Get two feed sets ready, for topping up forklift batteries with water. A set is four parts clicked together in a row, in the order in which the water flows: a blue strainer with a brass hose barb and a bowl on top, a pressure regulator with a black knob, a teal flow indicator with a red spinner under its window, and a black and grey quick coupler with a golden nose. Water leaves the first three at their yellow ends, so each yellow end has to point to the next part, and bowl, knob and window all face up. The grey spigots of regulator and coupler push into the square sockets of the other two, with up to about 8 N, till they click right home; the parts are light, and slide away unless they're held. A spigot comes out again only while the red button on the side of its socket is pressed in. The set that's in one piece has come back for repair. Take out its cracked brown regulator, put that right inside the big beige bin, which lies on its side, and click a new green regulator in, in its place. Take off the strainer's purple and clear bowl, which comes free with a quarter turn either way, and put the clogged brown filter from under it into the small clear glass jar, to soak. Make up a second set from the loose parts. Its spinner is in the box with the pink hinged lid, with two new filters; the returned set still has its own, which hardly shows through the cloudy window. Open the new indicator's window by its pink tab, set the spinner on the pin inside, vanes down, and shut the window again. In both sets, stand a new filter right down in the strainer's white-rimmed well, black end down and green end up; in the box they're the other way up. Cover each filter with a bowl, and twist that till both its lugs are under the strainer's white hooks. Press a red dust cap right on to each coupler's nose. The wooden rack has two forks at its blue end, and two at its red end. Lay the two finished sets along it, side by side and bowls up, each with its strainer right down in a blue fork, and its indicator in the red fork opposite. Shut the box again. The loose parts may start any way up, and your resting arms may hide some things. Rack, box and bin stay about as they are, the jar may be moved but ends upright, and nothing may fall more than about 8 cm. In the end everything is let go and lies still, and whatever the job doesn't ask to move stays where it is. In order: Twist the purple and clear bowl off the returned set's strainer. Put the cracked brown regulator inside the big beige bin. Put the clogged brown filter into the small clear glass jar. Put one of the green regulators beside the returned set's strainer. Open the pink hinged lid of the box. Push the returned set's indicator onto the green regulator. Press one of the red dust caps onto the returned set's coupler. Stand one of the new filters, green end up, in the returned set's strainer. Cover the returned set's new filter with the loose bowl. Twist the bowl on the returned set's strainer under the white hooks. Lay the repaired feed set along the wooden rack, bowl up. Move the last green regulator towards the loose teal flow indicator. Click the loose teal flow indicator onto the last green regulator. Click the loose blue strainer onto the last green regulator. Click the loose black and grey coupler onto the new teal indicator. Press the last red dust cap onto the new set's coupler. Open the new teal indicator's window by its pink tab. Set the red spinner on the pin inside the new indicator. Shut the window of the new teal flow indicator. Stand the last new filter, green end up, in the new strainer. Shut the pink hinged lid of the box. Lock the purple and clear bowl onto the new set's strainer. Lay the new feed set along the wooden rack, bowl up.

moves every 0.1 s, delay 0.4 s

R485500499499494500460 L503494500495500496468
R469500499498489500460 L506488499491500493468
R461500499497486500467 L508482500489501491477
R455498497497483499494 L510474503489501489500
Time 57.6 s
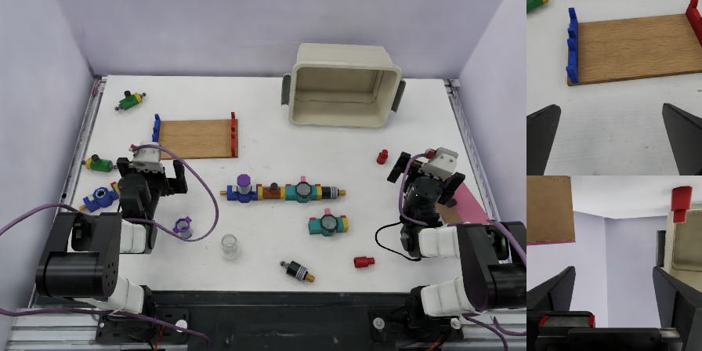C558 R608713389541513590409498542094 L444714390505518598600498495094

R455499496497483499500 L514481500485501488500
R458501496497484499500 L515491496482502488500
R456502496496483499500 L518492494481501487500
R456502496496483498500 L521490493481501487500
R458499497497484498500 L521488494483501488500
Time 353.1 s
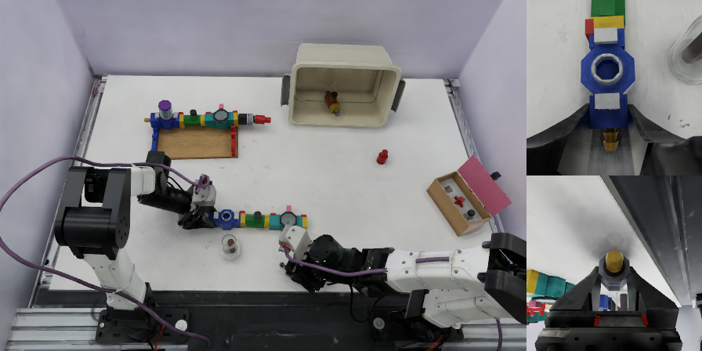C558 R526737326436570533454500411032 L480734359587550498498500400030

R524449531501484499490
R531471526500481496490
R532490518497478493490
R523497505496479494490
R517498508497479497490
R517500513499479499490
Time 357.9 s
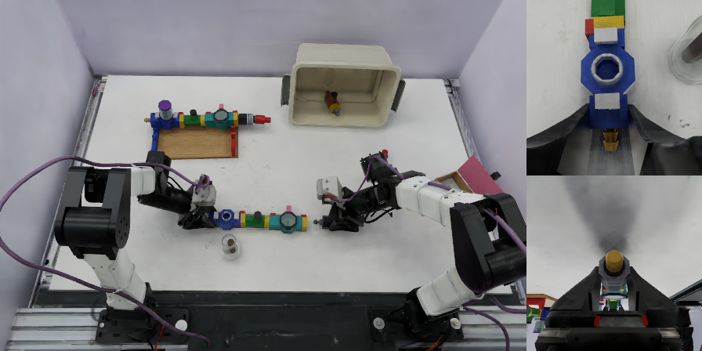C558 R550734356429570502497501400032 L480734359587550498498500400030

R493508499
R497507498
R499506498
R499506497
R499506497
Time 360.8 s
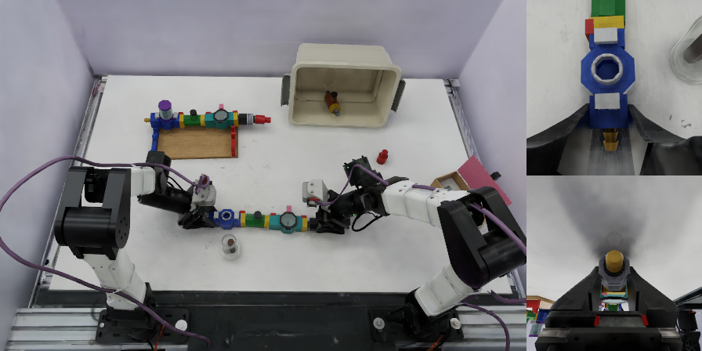C558 R540737356429571504496501400032 L480734360587549499499500400030

R480499502501496504490 L517500499501504498490
R480499502501496505490 L517500499501504498490
R485499501502496505490 L512500499501504498490
R489499501502495505490 L507500499501504498490
R493500500502495505490 L504500499501504498490
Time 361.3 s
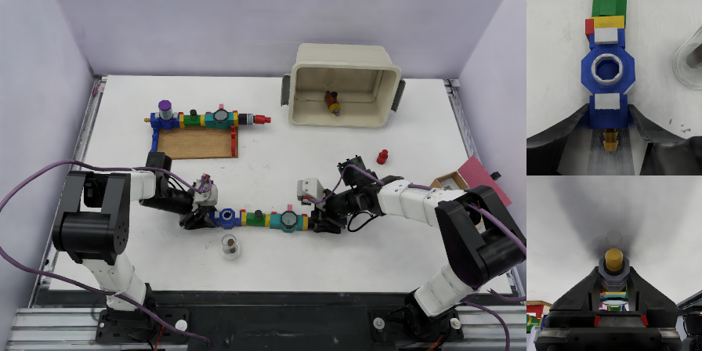C558 R540737357432573505492500400032 L480734360586551502502500400030

R493500500502495505490 L504500499501504498490
R495500500501496505490 L502500498499504498490
R498500500501496505490 L499500498498503498490
R501500500501496505490 L496500499498502498490
R502500499501496504490 L495500499
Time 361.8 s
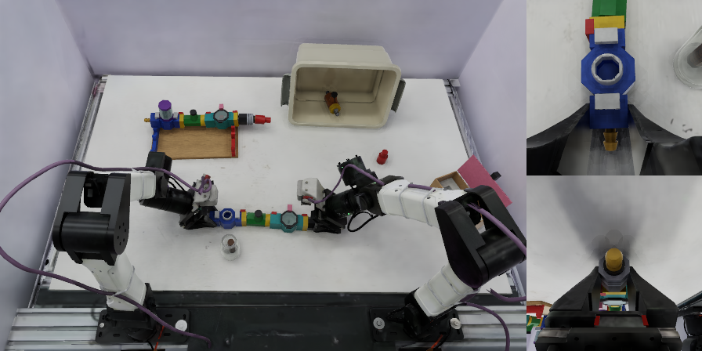C558 R540737357432573505492500400032 L480734360586551502501502400030

R503500499501496504490 L495500499
R504500499501497503490 L494501499
R504500499500498502490 L495501501
R504501499 L495501502
R504501499 L496501503
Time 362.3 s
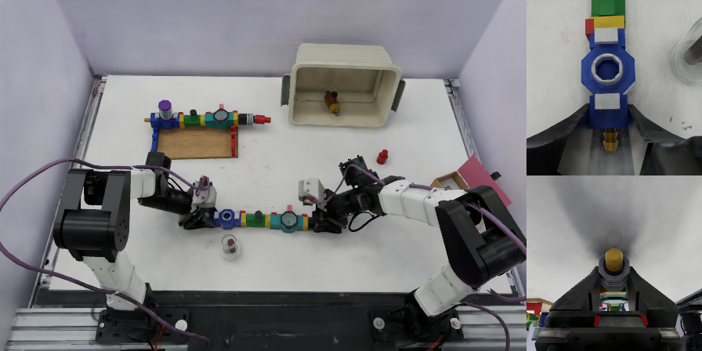C558 R540737357431572504494501400032 L480734359587549500499502400030

R504501499 L496501503
R504501499 L496501503
R504501499 L496501503
R504501499 L496501503
R503501500 L496501503
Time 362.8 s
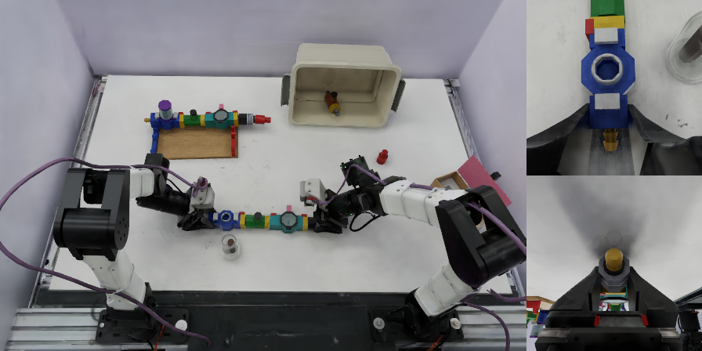C558 R540737356430571504495501400032 L479734358588548499498502400030

R503501500 L496501502
R503501500 L496502502
R503502500 L497502502
R503502500 L497502502
R503502500 L497502502
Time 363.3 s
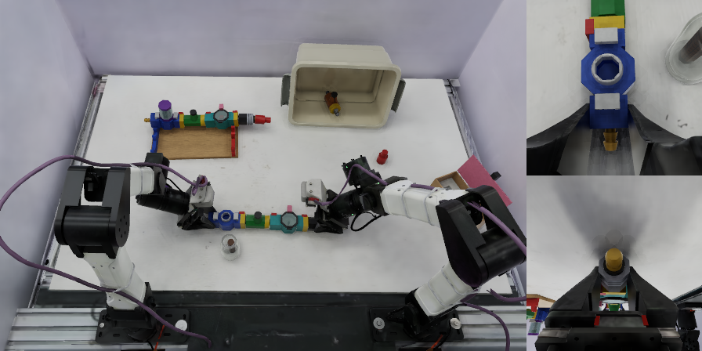C558 R540736356428569503497501400032 L479733359588547498497501400030

R503502500500501499523 L497502502
R503502500500501499523 L497502501
R503502500500501499521 L497502501
R498499499
R494497499 L504500498
R494497499 L504500498
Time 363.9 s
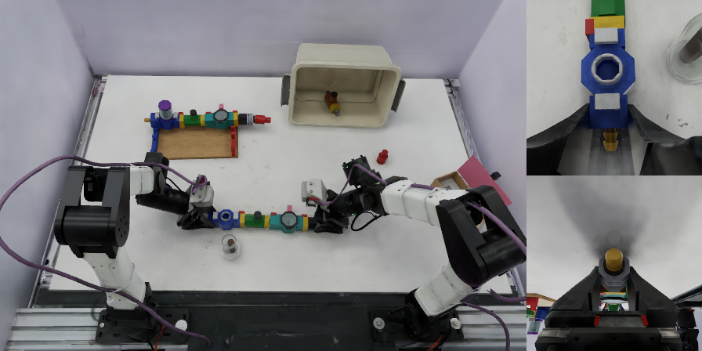C558 R541737356428570503497501400042 L479733359588548499498501400030

R494497500 L503500498
R496480501 L502500499
R498463503 L502500499
R508452514505499494500 L502500499
R516447525509499487500
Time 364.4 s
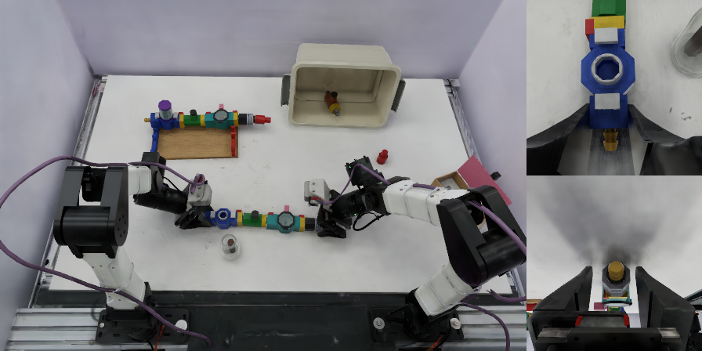C558 R543737357430571504495500400053 L478734360587548500499501400030

R527460529509500481500
R537477527507500477500
R537491518503501479500
R539497521502500478500
R539499525502499477500
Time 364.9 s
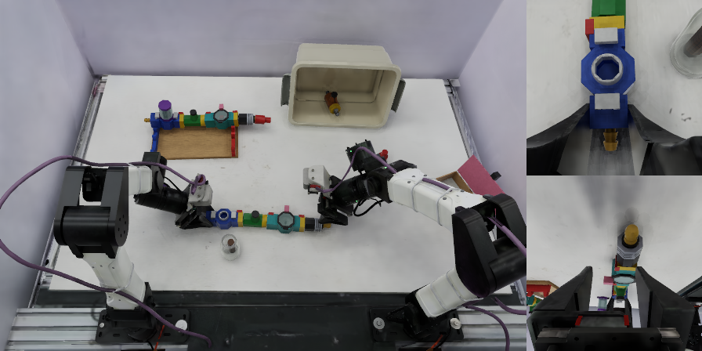C558 R543722364434575509497510400053 L478734360587549499499501400030

R535498525502499480500
R537496528503498479500
R539497528503497478500
R534497525502497481500
R536498527502496480500
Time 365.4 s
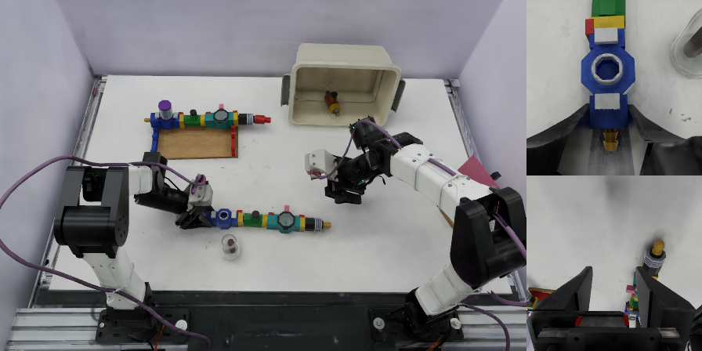C558 R553719372451586513501515401053 L478734360587549499499501400030

R539499527501496478500
R535498525500496480500
R537499527499496479500
R540500527498495478500
R535499523498495481500
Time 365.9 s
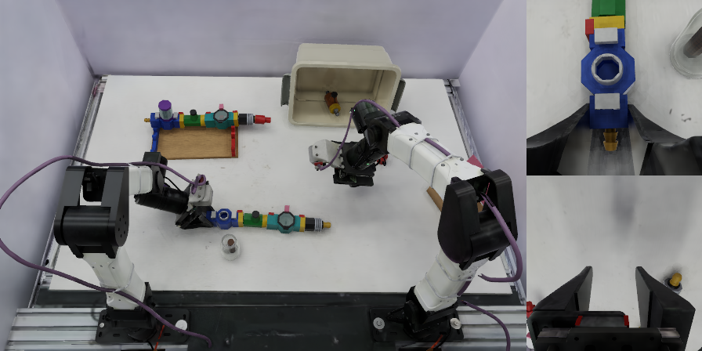C558 R564718383470594516508519402053 L478734360587549499499501400030

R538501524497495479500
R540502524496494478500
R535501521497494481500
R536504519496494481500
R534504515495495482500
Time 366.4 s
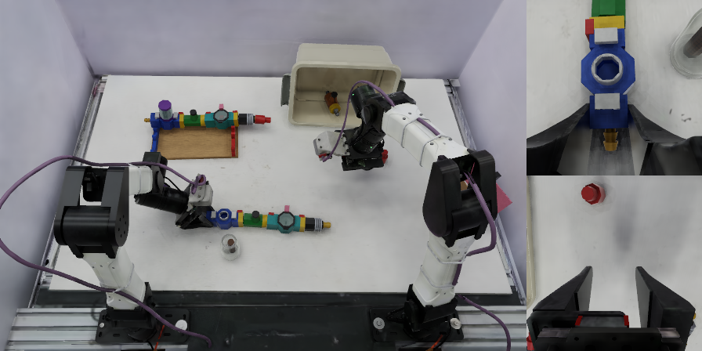C558 R574718395490598516518517403053 L478734360587549499499501400030

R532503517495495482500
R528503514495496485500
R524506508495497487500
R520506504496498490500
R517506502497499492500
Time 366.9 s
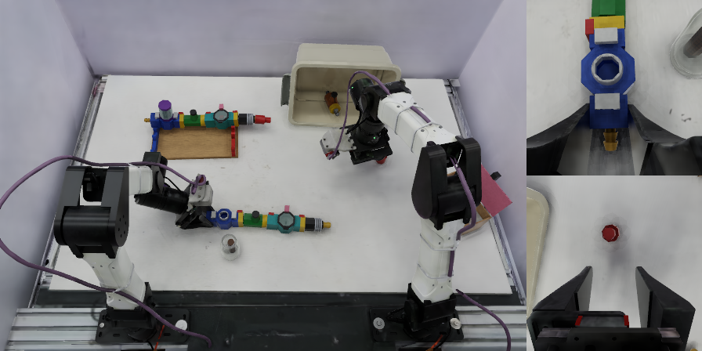C558 R583720404508599513529511405053 L478734360587549499499501400030

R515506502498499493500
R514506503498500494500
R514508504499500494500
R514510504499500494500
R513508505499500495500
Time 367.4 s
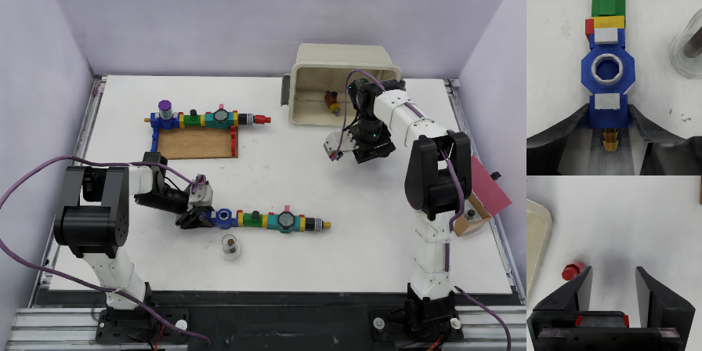C558 R588723408518598510534504406053 L478734360587549499499501400030

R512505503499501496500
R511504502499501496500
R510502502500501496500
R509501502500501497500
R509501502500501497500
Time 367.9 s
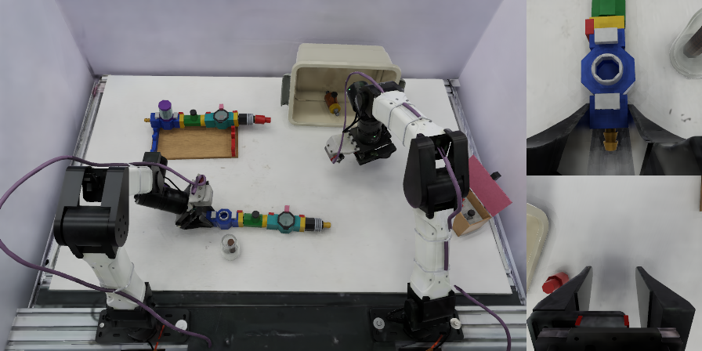C558 R589725408521597509535501406053 L478734360587549499499501400030

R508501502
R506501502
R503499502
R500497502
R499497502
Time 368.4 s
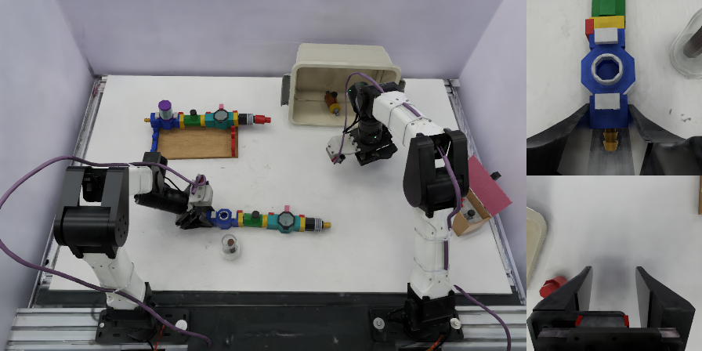C558 R591726408522597508535500406053 L478734360587549499499501400030

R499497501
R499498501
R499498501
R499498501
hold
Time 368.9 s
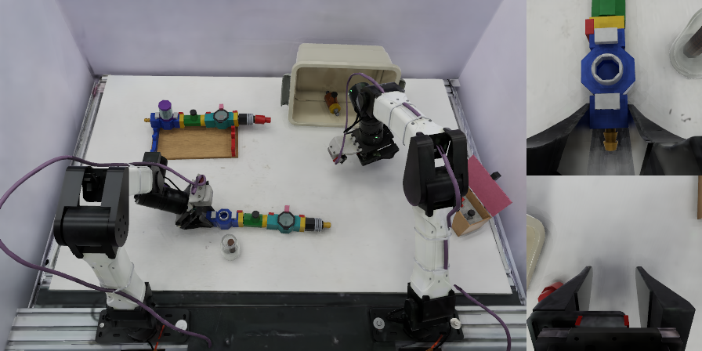C558 R592726409524597509534500406053 L478734360587549499499501400030

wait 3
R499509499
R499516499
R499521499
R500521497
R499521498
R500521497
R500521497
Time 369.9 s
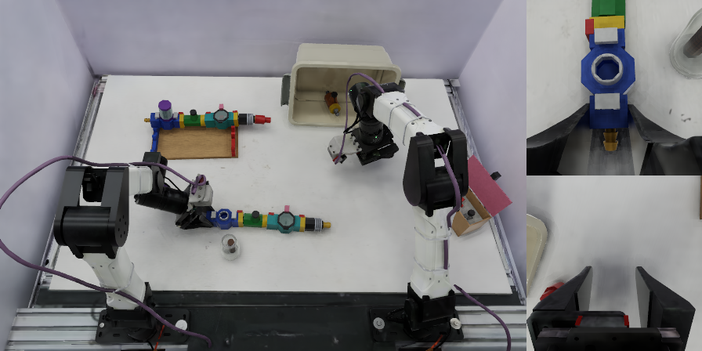C558 R592727409524597509534501406053 L478734360587549499499501400030

R500521496
R500520496
R500520495
R500519495
R500516495
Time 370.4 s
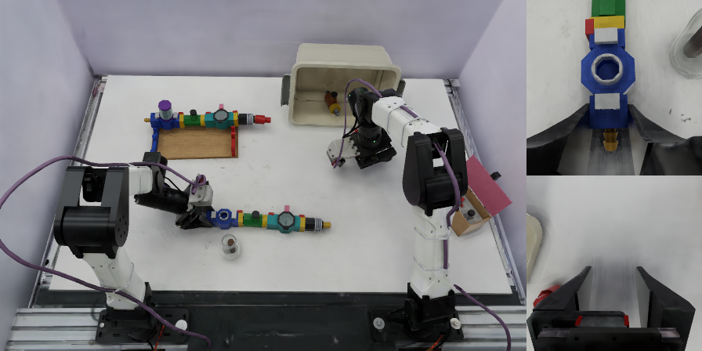C558 R592732410523597510534502406053 L478734360587549499499501400030

R500513495
R500511495
R500511494
R500511494
R501510494
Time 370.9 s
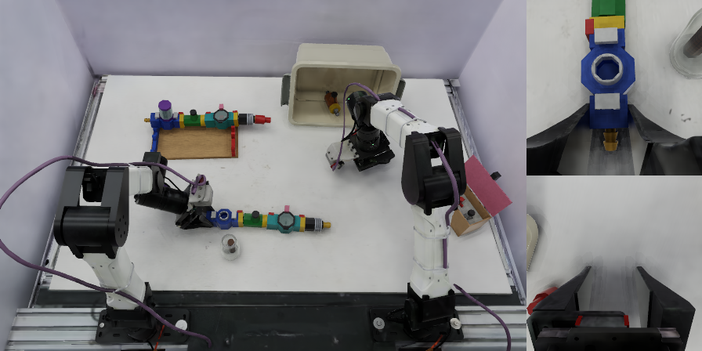C558 R592734410523597511534502406053 L478734360587549499499501400030

R500507496
R500502498
hold
hold
hold
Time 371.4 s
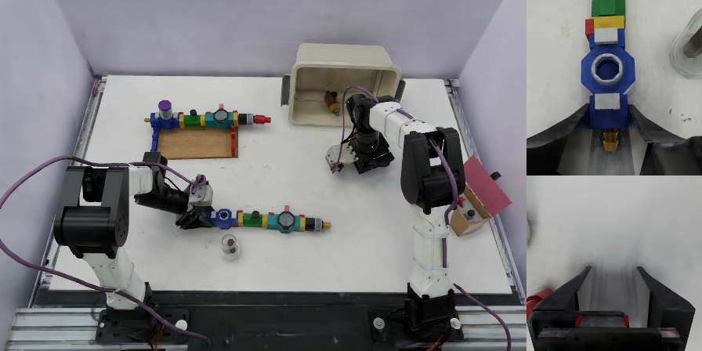C558 R592737408524597508534499406053 L478734360587549499499501400030

hold
hold
hold
R500499501501500500460
R500499501501500500460
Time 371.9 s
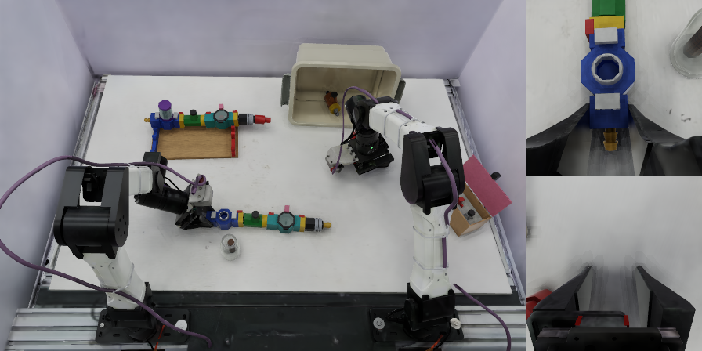C558 R592737409524597509534500406053 L478734360587549499499501400030

R500499500500500500460
R500499500500500500485
R500498500500500500493
hold
hold
hold
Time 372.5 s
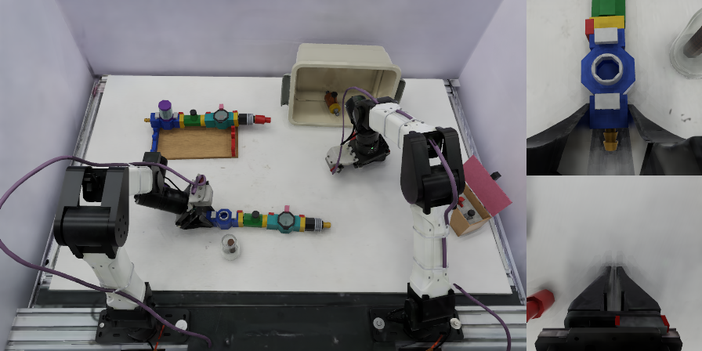C558 R592737409524597509534500406004 L478734360587549499499501400030

R499485499
R498471497500501501500
R492470488497502509500
R487471480495503517500
R482478469493504524500
R480482464491504528500
R478488460490505529500
R475492459489504530500
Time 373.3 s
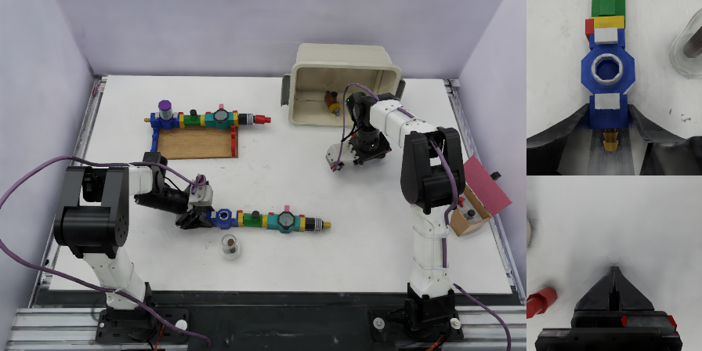C558 R590734407520598506534499406000 L478734360587549499499501400030

R472493459490504531500
R471492460491504532500
R471490461492505532500
R470488463493505533500
R469488465494506533500
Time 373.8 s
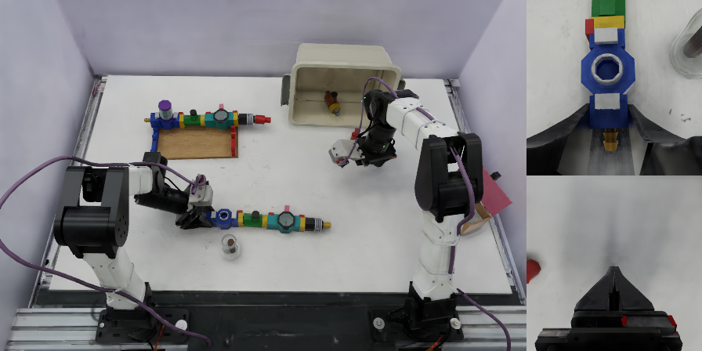C558 R586731397493600497529499404000 L478734360587549499499501400030

R468488467495506533500
R468488469497506534500
R467487472498507534500
R468486474500507534500
R468485477501508534500
